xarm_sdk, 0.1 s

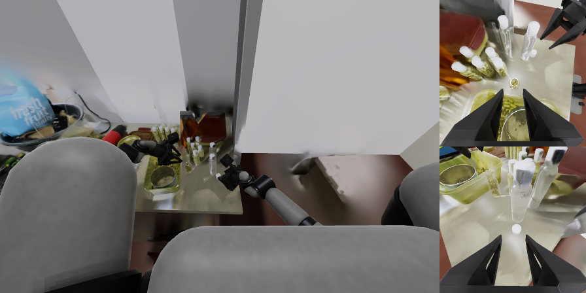R 495 43 61, 52 59 -62, 75 -66 0, 44. L 553 244 120, 22 -66 -72, -95 -31 -1, 36. Base. Camera 64 58 706, 69 0 -72, 0 -100 0
right.set_servo_cartesian([494.9, 42.9, 61.3, -180.0, -52.0, 48.7])
right.set_gripper_position(419)
left.set_servo_cartesian([553.1, 244.4, 120.4, -179.3, -44.2, -72.4])
left.set_gripper_position(344)
base.move(0.0, 0.0, 0.0)

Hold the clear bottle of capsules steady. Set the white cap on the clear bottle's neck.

right.set_servo_cartesian([495.6, 46.2, 55.2, -179.7, -51.9, 48.4])
right.set_gripper_position(413)
left.set_servo_cartesian([553.1, 244.4, 120.4, -179.4, -44.2, -72.3])
left.set_gripper_position(334)
